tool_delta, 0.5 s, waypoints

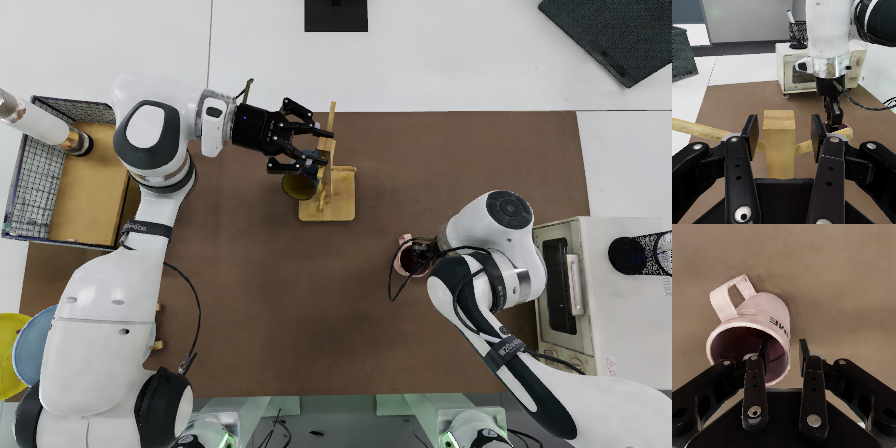R 241 794 27, -8 98 -19, 98 5 -18, 34. L -14 555 226, 96 20 -19, -19 -1 -98, 48. Camera 882, 1 99 15, 100 -1 0

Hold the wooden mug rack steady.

R492493448501502497501 L531503467504498497499
